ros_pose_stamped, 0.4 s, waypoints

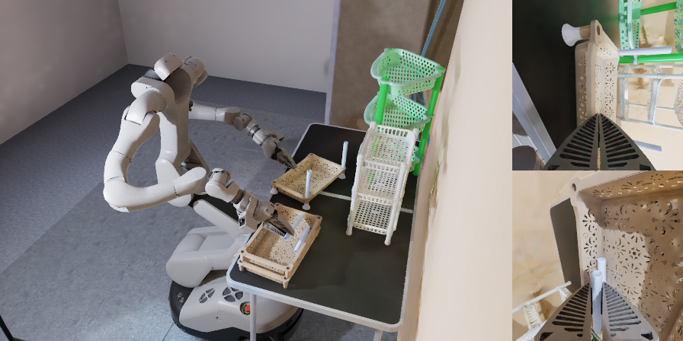R 564 -230 106, 72 23 -65, -68 8 -73, 16. L 438 269 58, 87 -34 -37, 35 -12 93, 0. Camera 886 -1462 1253, -28 77 -56, 94 34 0
right_pose: {position: {x: 0.5641, y: -0.2298, z: 0.1060}, orientation: {x: -0.651, y: 0.635, z: -0.196, w: 0.368}}
right_gripper: {position: 0.0159}
left_pose: {position: {x: 0.4383, y: 0.2690, z: 0.0580}, orientation: {x: 0.679, y: 0.471, z: 0.312, w: 0.469}}
left_gripper: {position: 0.0000}

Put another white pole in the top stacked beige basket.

right_pose: {position: {x: 0.5641, y: -0.2284, z: 0.0799}, orientation: {x: -0.652, y: 0.633, z: -0.195, w: 0.370}}
right_gripper: {position: 0.0000}
left_pose: {position: {x: 0.4361, y: 0.2720, z: 0.0502}, orientation: {x: 0.682, y: 0.476, z: 0.309, w: 0.461}}
